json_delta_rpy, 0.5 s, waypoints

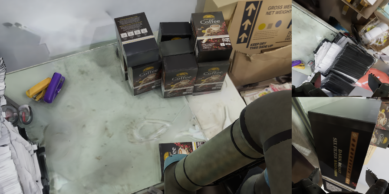R 205 -165 31, 6 -94 -34, 26 -31 91, 88. L 374 271 428, 51 0 -86, -1 100 -1, 88. Camera 137 195 1007, 30 -41 -86, -81 -59 0

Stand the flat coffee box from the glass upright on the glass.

{"right": {"position": {"x": 3.2, "y": -20.7, "z": 6.3}, "rotation": {"roll": -0.1, "pitch": -0.2, "yaw": 0.3}}}
